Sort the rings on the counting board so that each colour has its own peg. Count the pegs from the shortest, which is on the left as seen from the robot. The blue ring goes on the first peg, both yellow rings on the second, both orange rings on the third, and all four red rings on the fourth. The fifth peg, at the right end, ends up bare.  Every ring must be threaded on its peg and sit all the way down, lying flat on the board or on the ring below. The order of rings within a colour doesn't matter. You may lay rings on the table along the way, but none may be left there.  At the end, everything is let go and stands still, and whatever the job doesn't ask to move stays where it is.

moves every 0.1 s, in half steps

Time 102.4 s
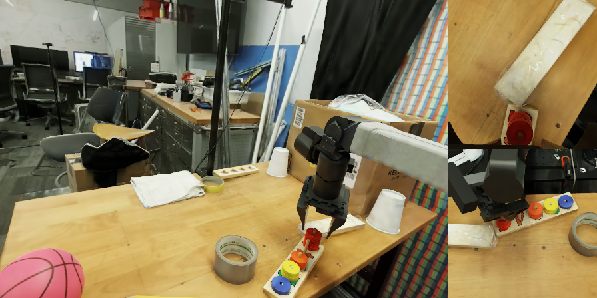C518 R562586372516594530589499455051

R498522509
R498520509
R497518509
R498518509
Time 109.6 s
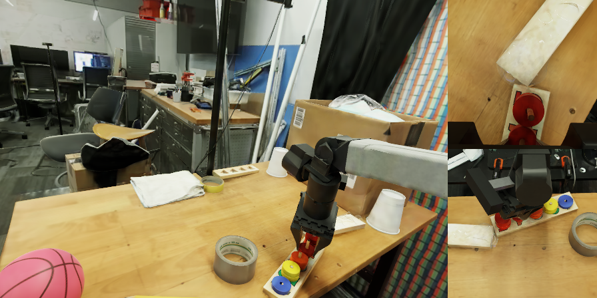C518 R555595365516594531589500454030

R501518496
R501506496
hold
hold
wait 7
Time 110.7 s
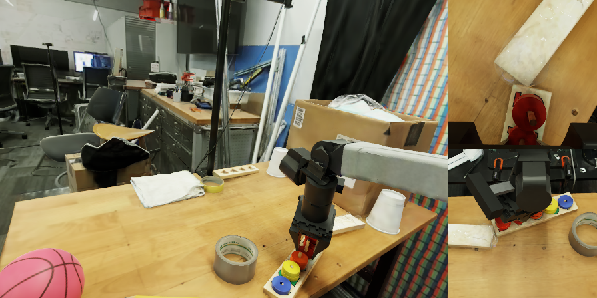C518 R555597365517594530589498454030

R501468496508500506521
R502436493516500510521
R511420501518500511516
R517406509520500511500
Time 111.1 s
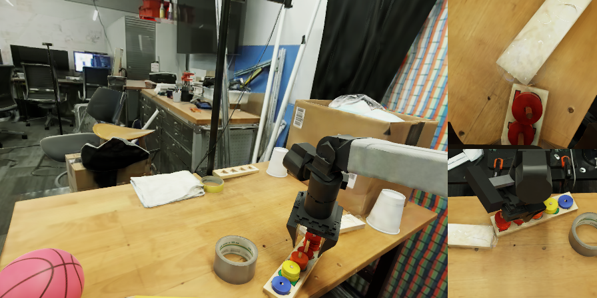C518 R556592365515593534589502455051

R530416529512500507500
R536430543505500503500
R534450538
R531494528491500497500
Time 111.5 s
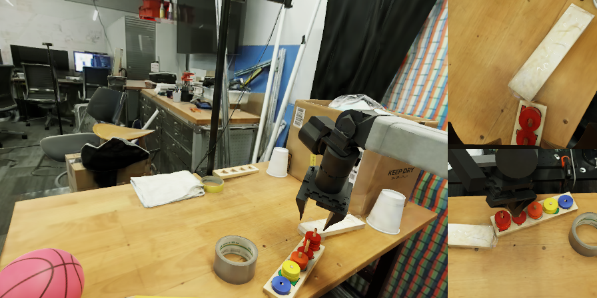C518 R559580372512590542589509454051

R527532513481498491500
R519532507481498491500
R513530502486500496500
R510522499491500498500
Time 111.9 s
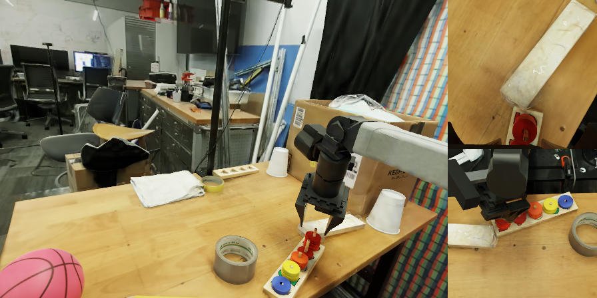C518 R561585374516592535589502455051

R508520498494500500500
R508526498494500500500
R506528500494502500500
R503524503494502502500
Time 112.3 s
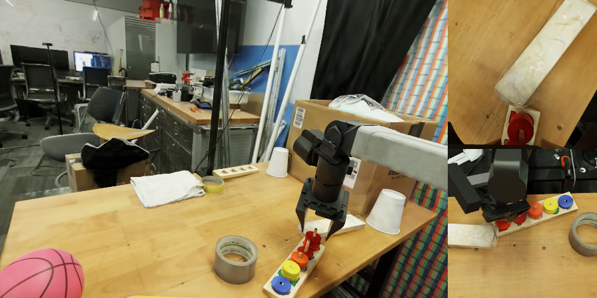C518 R562588372517593532590499455051

R500522508496502501500
R501528510
R501528510
R501526510
R501522510
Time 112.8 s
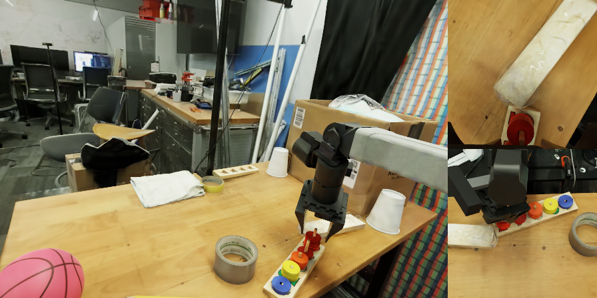C518 R561589372517593532590499456051

R501518510
R500518508
R502518508
R502516508
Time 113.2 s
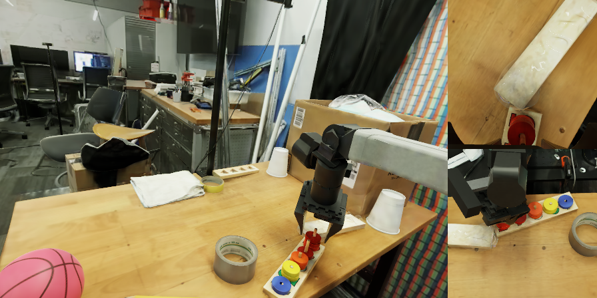C518 R561590373517593531589499455051

R502512506
R501504504
hold
hold
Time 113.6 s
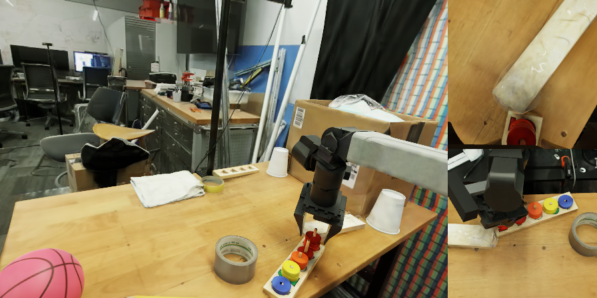C518 R562591373517594531589499455051

hold
hold
R500498500498502501471
R500498500498504501471
R500498500498504501484
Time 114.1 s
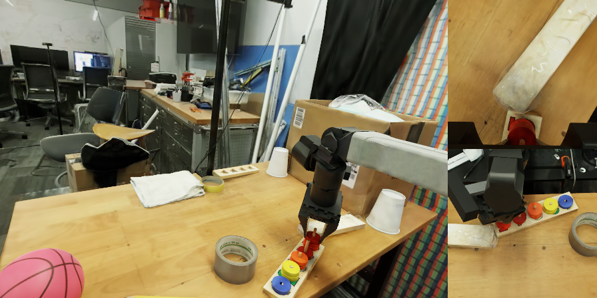C518 R562592373516594531589499455031

R500498500500504500492
R500462500509504503492
R502426499519504509492
R501410498524502510490
R503396495527502513490
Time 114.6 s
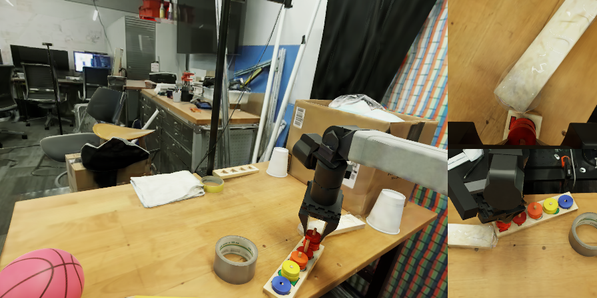C518 R561590373516593532589501454030

R503386495529502514490
R501386498531502514490
R498404492527502513490
R493422485522502510490
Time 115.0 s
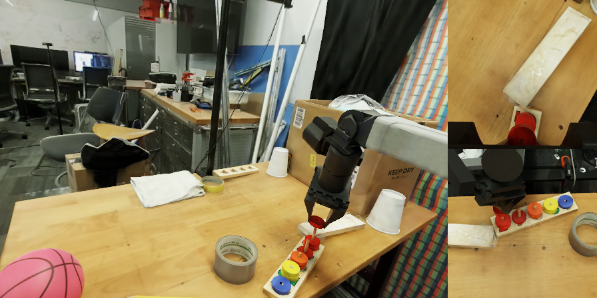C518 R562580373512591540589509455030

R484444474517500507490
R478462463512500507490
R472484454507498504490
R472496456505500503490
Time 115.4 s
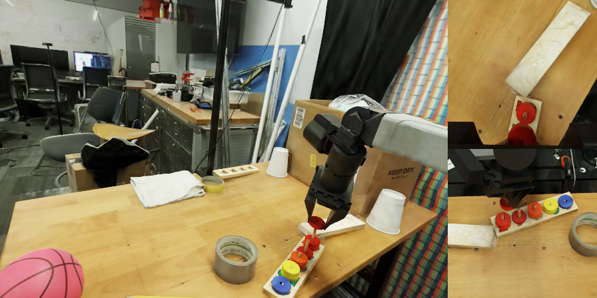C518 R559579368510591540589510455030

R479494473507500502490
R485494486507502502490
R492492494509504502490
R493496496506504500490
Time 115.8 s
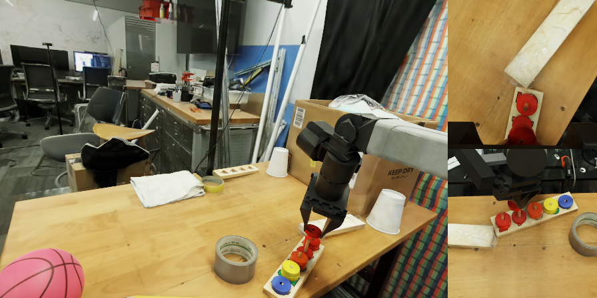C518 R557582366511592538589508455030

R493500496
R493502496506500498490
R493508498503500497490
R493510498
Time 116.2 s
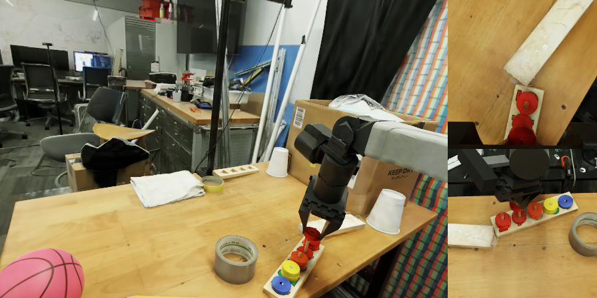C518 R556583365511592537589508455030

R493514498501500498490
R494514500
R494510500
R494508500
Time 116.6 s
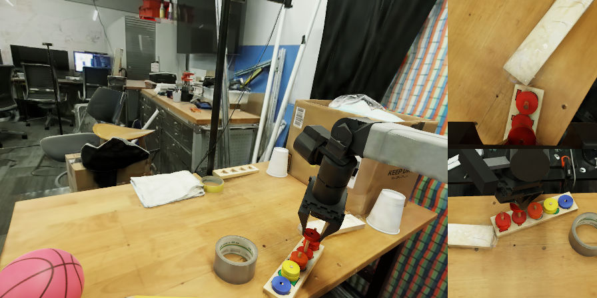C518 R556584365511592537589507455030

R494506500
R494506500
R494506500
R496506499
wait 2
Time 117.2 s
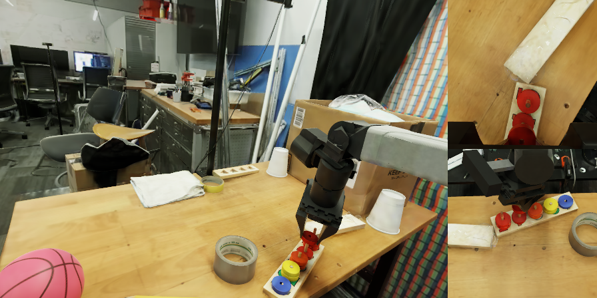C518 R555585364512592537589507455030

R503496503
R502496501
R502496499
R502496499
R502496499
R502496499
R501496498
R502496499
R499496498
R499496498499498498490
R499504498
R500510500497498497490
R498522501494498495490
R498530501492498494490
R498532501492498494490
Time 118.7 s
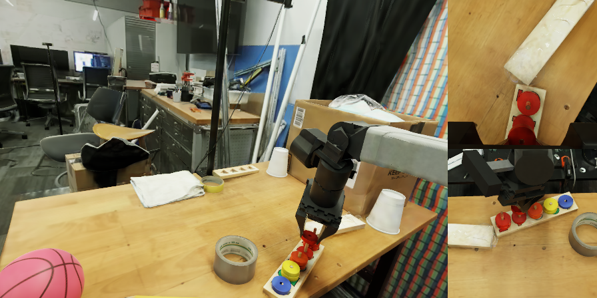C518 R555586365512592537589506455030

R498538501489498493490
R498538501489498493490
R499540498488498493490
R499538498488498493490
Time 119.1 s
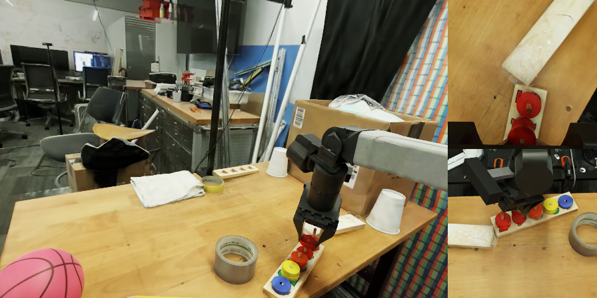C518 R555589365514593535589504455030

R499538498488498493490
R501534496489498493490
R501526496490498495490
R501520496493498496490
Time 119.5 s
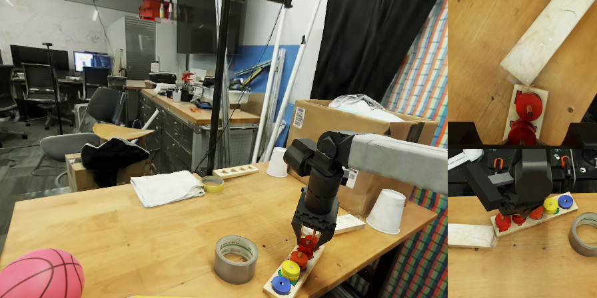C518 R555591365515593533589502455030

R501520496493498496490
R501518496493498496490
R501518496493498496490
R501516496493498496490
R501510496495498497490
R501502496
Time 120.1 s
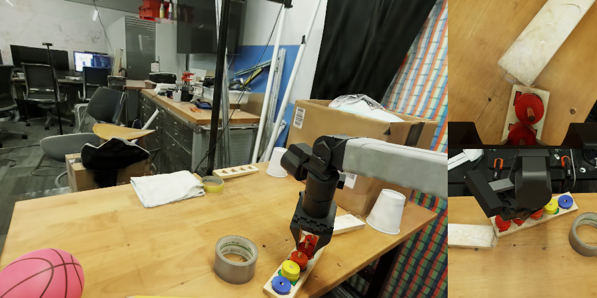C518 R555594365516594531589499455030

R501496496
R501496496
R501496496
R501496496
R501496496
R499496496
R499496496
R499496498
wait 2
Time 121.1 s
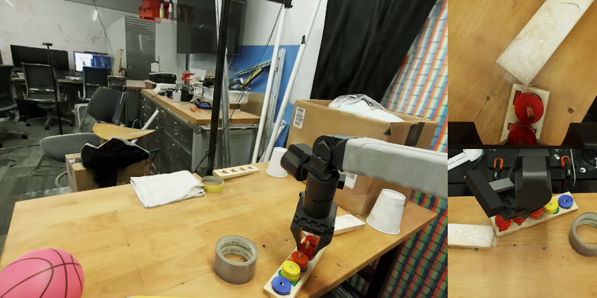C518 R555594365517594530589498455030

hold
R497496503
R497498503
R497498505
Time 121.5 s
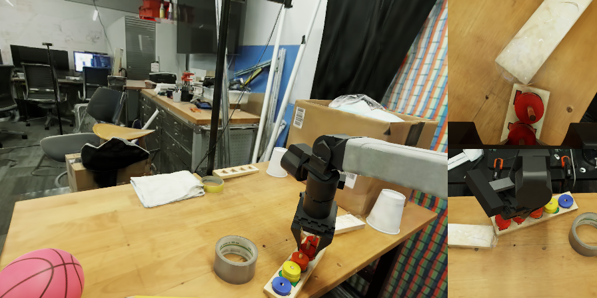C518 R556594364517594529590497456030

R497498505
R499464502511500507521
R500428500521500513521
R509424508521500513516
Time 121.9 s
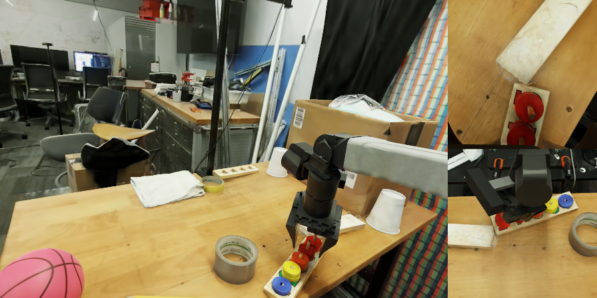C518 R556592364516594531590499456052

R517422514520502511500
R528444531512502507500
R538468543505504503500
R545496545498506499500
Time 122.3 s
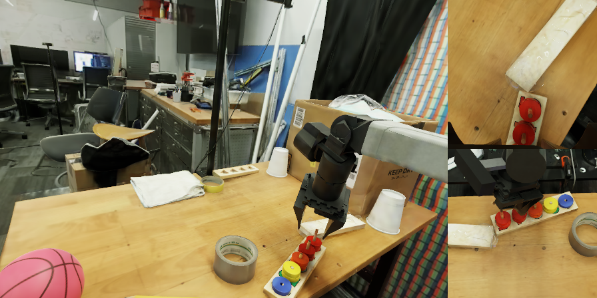C518 R557583367512592538590507456051

R541526538490506495500
R525542520488502493500
R514548506488500493500
R506540500491500497500
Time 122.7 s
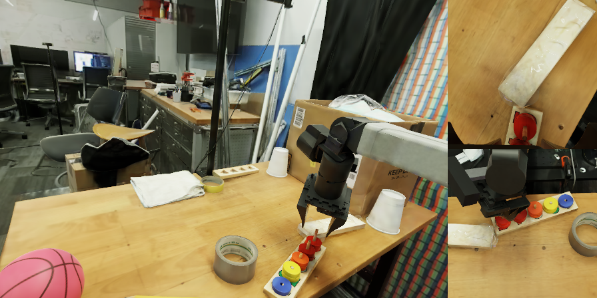C518 R561585372514592536589504455051

R506538500493500496500
R506544500493502496500
R507548502493502496500
R505550503493502496500
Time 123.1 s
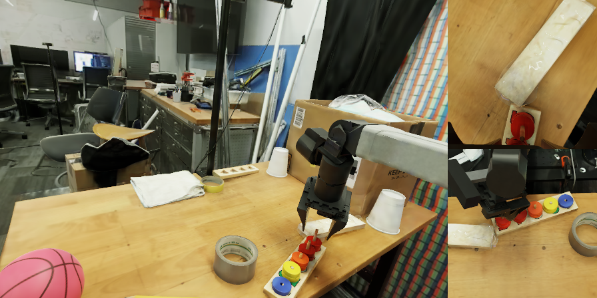C518 R562587371515593533589501455051

R502548508493502498500
R501548510493502498500
R501544510495502497500
R501538510
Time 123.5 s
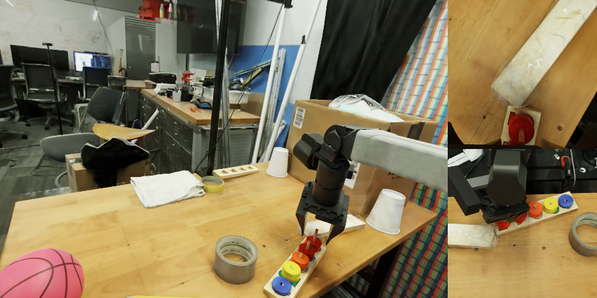C518 R562590371517594531589499455051

R503530510
R501528510
R500528508
R500528508
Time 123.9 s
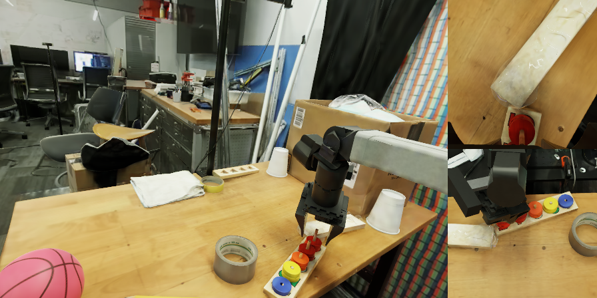C518 R562591371517594531589499455051

R502524508
R502516508
R502506506
R503500503
